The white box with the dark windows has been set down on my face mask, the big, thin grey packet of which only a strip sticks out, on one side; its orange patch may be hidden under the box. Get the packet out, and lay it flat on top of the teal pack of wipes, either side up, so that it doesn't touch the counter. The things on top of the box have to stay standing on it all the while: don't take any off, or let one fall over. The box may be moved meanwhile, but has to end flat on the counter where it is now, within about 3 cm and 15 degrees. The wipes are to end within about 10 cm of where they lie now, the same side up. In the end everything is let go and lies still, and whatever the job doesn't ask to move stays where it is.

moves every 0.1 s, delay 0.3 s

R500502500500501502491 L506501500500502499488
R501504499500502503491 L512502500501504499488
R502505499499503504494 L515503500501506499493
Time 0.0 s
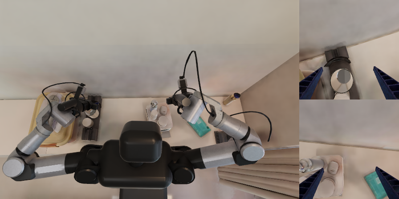C569 R547715337495584554599497514104e602667267 L414742341518580557596499471103e366692249

R502505499499503504500 L516504500501506499500
R502505499499503504500 L515504500501505498500
R502506499500503504500 L515503499501505498500
R501505499500502503500 L511502499501504499500
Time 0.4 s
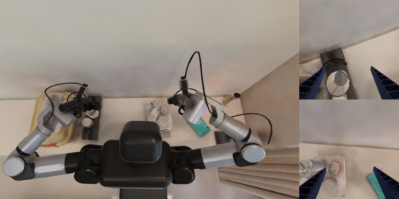C569 R547716336493584554599501511095e603668265 L418743341523579557594498466092e366692250

R501505499499502503490 L511502500501504499488
R501505499499502504490 L514503500501505499488
R502505499499503504495 L516504499501506499493
R502505499499503504500 L516504499501506499500
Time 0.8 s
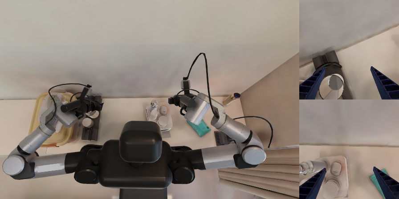C569 R548718336491583555599506508093e605669263 L423744341528577557592496460090e366691251

R501506499500503504500 L515503500501506499500
R501506498500503504500 L515503500501506499500
R501505498499502503500 L511502499501504499500
R501504499499502503491 L511503499501504499488
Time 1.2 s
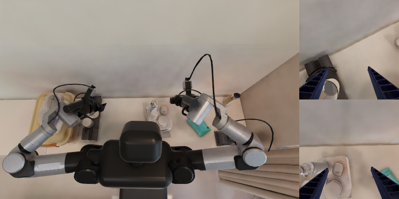C569 R548719336488583555599512504086e606671261 L429745341533576556588495453081e366690252

R501505499499502504491 L513503500501505498488
R502505499499503504494 L515504499501505498492
R502506499499503504500 L514504499501505499500
R501505499500503504500 L515504499500505499500
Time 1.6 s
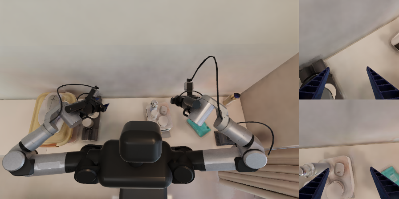C569 R548721336485582555599517501080e607672259 L434746341539574555585495447073e367689254

R502506499500503504500 L515504499500505499500
R501504499500502503500 L510503499500504499500
R501504499499502503490 L509503499501504499488
R501505499499502503490 L512504500501504499488
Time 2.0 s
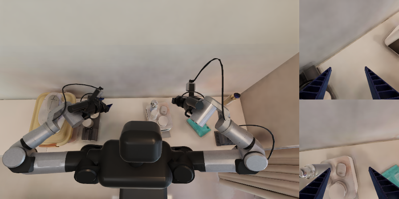C569 R549722335483581556597523497077e608674257 L440747341544573553581493441069e367686256

R502506499499503504494 L514505499501505499493
R502506499500503504500 L515505498500505498500
R502505499500503504500 L514505499500505498500
R501505498499503504500 L513504500501505499500
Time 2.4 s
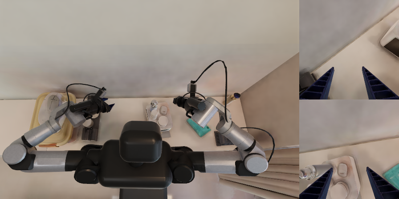C569 R549724335481581556596527494068e609676254 L445748341548571551577493436058e368684259

R501504499499502503500 L509504500501504500500
R501505499499502503491 L510504499500504499488
R501505499499502504491 L512504499500504499488
R502506498499503504494 L513504500501505499493
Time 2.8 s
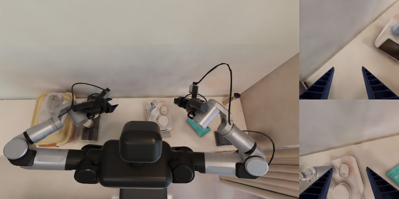C569 R550725335479580557594532490068e610678252 L451749340554569548572492431057e370681263

R502506498500503504500 L513504500501505498500
R501506499500502504500 L513505500500505498500
R501505499499502504500 L513505499500505499500
R501504499499502503500 L509504500501503500500
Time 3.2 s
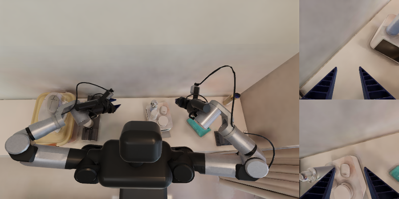C569 R550727335476579557592537487059e611679249 L456750340558567545567492426046e372678267

R501504499499502503491 L509504500501503499488
R501505499500503503491 L512504499500505498488
R502506498500503504494 L513504499500505499493
R501506498499502504500 L513503501501504499500
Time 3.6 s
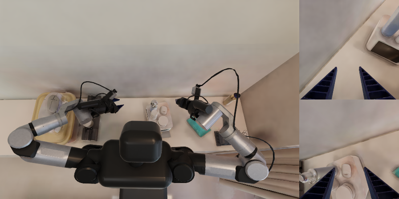C569 R551728335474578557590541485057e611681247 L461751340562566543562492422044e374675271

R501505499499503504500 L514503500501505499500
R501505499499503504500 L514504500501505498500
R502504499499502503500 L510502501501504499500
R501504499499502503491 L510503501501504499488
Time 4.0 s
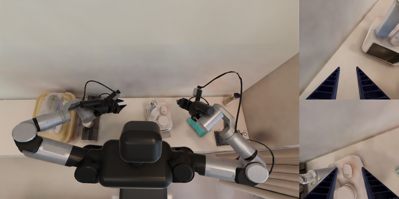C569 R551730334472576558587546481050e611682244 L467752340566564538556492418035e377672276

R501505499500502504491 L513502501501504499488
R502506498500503504494 L514503500501505498493
R502506498499503504500 L514503500501505498500
R501505499499503504500 L514504501501504498500
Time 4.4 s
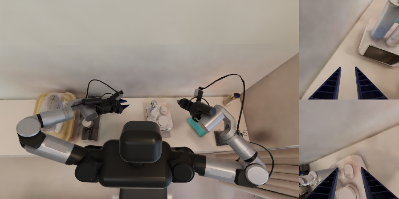C569 R552731334470575559584550478044e611683242 L472753340570562535550492414027e379672281

R501505499499503504500 L515503500501505499500
R501504499500502503500 L510502500501504499500
R501504499500502503491 L510502501501504499488
R501505499499502504491 L512503501501504499488
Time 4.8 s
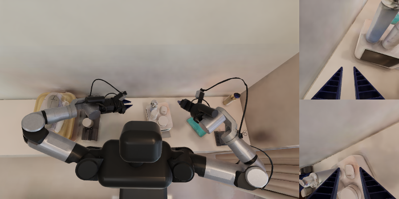C569 R552733334468573560580555475041e612685239 L478754339574560531544492410023e381674286

R502506499499502504494 L515503500501505498493
R502505499500503504500 L514502500501505498500
R502504499500503504500 L513503500500505498500
R501505498499502503500 L512503500501504499500
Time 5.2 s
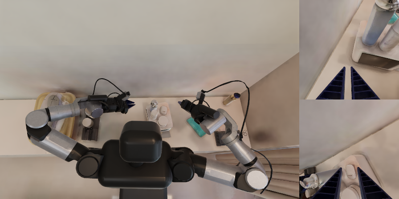C569 R552735334466572561576559473032e611686237 L483755339577558527538493408012e382678290

R501505499499502503500 L511503501501503499500
R501504499499502503491 L510502501501503499487
R501504499500502503491 L509502501500503499487
R500503499500502503494 L508501500500503499500
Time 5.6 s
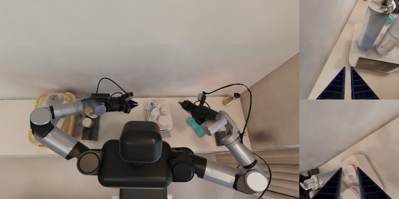C569 R553736333465570562572562470032e611688235 L488756339579556522532493405012e384682294

R501503499 L507501500500503499500
R501503499499501502500 L506501500
R501503499 L506501501501502499500
R501502500500502502500 L505501501
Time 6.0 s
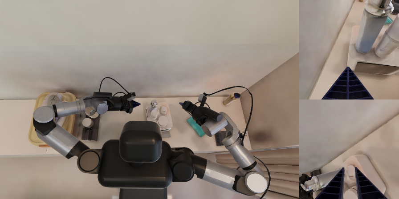C569 R553737333464569563569565468023e611689233 L492757339581555519527494404000e385685296

R501501500 L504502500500502499500
R500502499 L505501500
R500502499499501501500 L504501501
R501502499 L504500501501501500500
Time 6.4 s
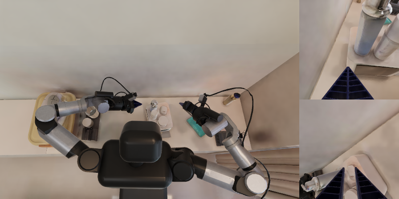C569 R554738333463568563567566467023e611689232 L494757339582554517524494403000e386687298

R501502500500501502500 L503501500
R501502500 L504501500500502500500
R501502500 L504501500
R500501500500501501500 L504501501500501499500
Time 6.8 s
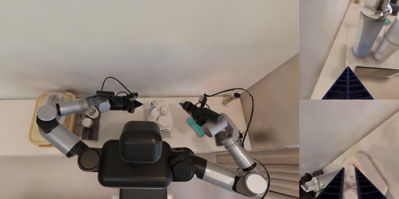C569 R554738333463568563566567466023e611689232 L496758339583554516523494403000e386688299

R500501500 L504501500501501499500
R501502499500501501500 L504501500
R501502499499501502500 L504500501501502500500
L503500500
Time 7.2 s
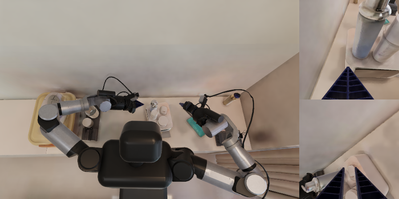C569 R554739333463567564565568466023e611690231 L497758339583553514521494402000e387689300

hold
hold
hold
hold
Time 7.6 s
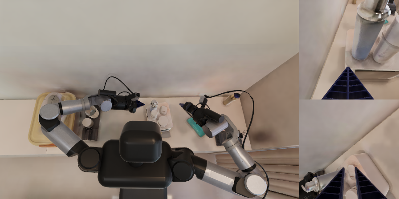C569 R554739333462567564564569465023e611690230 L498758339584553513519495402000e388690301

R502502502e500500499
R505507504501503501500e500501498
R511514506501505501500e499502496
R514522505501506501500e499503494
R519528505501508502500e498503493
R521534502501508503500e498504491
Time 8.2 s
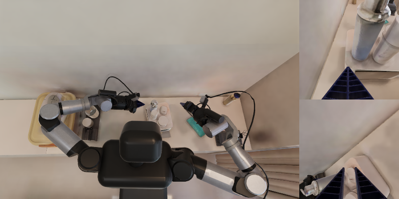C569 R556741334464566566562570464023e610690230 L499758339584553513519495402000e388690301

R522540497502508503500e497504489
R520543491502508502500e496504488
R516545482501507503500e496503487
R509545473501505504500e495503485
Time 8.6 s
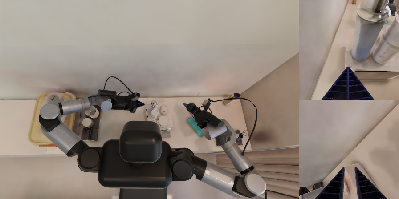C569 R564752336469563572557573461023e610692227 L499758339584553513519495402000e388690301

R503544465500504505500e494502484
R493539458500502507500e493501483
R485533452501500508500e492500483
R478527448500500509500e491500482
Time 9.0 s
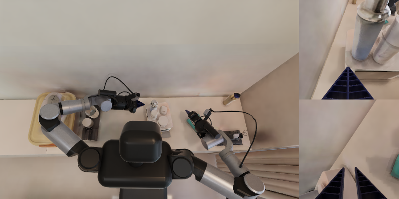C569 R569769329473559576551576460023e608693221 L499758339584553513519495402000e388690301

R470520445500499510500e490499483
R465510446500498511500e491497484
R463503448500497512500e491496486
R464497453500498512500e491496488
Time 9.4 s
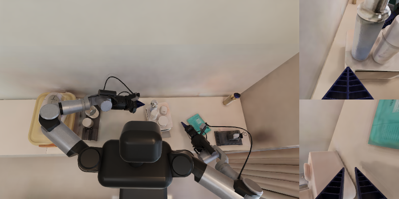C569 R561781310466553578542582462023e604693214 L499758339584553513519495402000e388690301

R468494459499499512500e492496489
R472491467500499510500e493497491
R480492476500499507500e495497494
R488495486500499504500e497498497
